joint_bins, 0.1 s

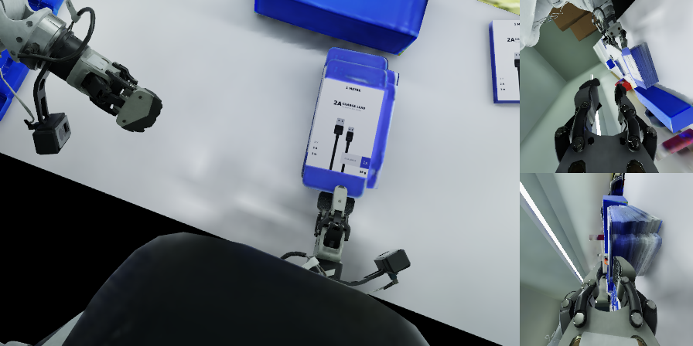R joints -104 -69 47 -95 -1 -24 -38, 336 -81 87, 99 13 -2, -2 0 -100, 18. L joints 43 -21 -31 -89 132 41 73, 325 213 249, -18 -93 -33, 47 22 -86, 25. Camera 185 0 1037, 14 5 -99, 35 -94 0

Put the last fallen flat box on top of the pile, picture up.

125 130 128 124 128 129 127 39 128 128 128 128 128 128 128 54
